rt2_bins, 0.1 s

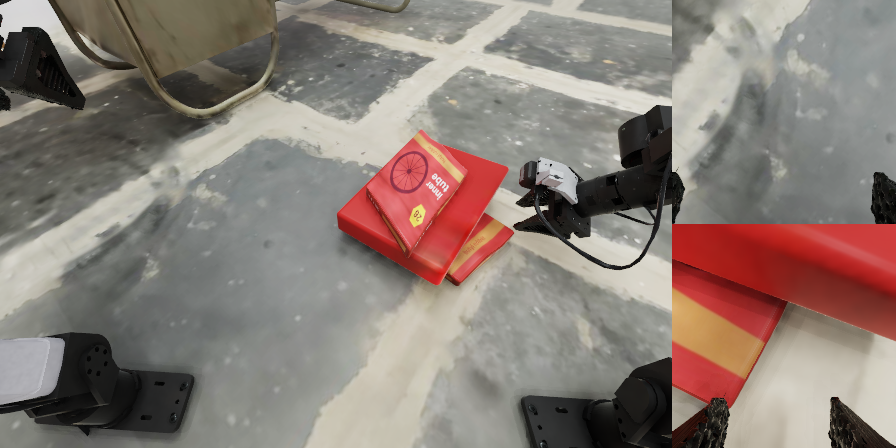R 326 -313 49, 32 48 -82, 93 -31 18, 51. L 271 381 304, 44 2 -90, 2 -100 -1, 94. Camera -17 7 462, 60 6 -80, 6 -100 -3

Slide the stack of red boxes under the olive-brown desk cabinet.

0 129 128 129 128 128 128 118 128 128 128 128 128 128 0
